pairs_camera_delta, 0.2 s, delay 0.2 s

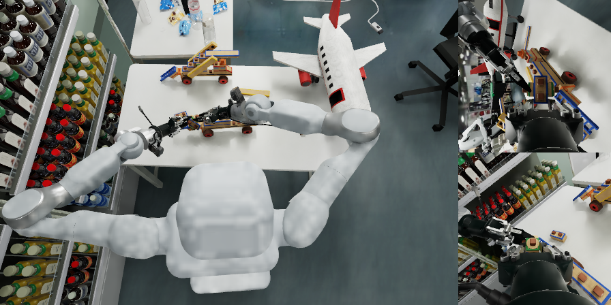R -137 -149 1126, -84 7 54, 42 -56 72, 31. L -174 -143 1145, 62 -39 68, -36 63 69, 31. Camera 1216, -1 -32 -95

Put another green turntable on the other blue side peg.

R: position x=+3 y=-3 z=-5 rotation rx=-0.4 ry=+0.4 rz=-0.6 grip=-31 | L: position x=+0 y=+2 z=+2 rotation rx=+0.0 ry=+0.4 rz=+0.1 grip=-31
